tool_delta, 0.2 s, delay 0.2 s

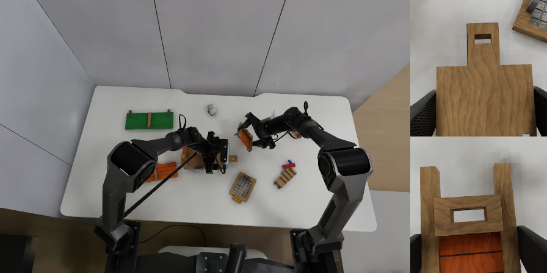R 174 878 408, -55 83 12, 63 50 -60, 80. L 63 919 327, 51 86 -3, -6 1 -100, 80. Camera 968, 1 91 42, 100 -1 0

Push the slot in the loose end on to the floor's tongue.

R474514493500489540489 L500500500500500500489
